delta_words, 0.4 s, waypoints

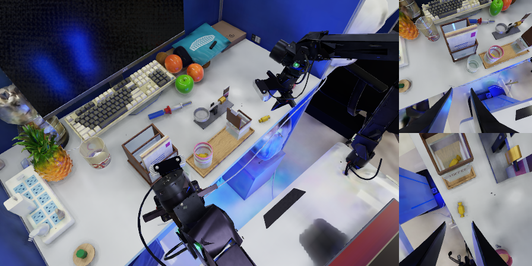R 252 671 583, -30 95 -10, -34 -1 94, 41. L -58 579 218, -26 77 58, 91 0 41, 31. Camera 766, 0 83 56, 100 0 0

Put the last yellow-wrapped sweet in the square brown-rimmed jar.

R right 22 down 15 away 9 tipnear 1 ccw 9 tipleft 1 open 1 L right 0 open 1
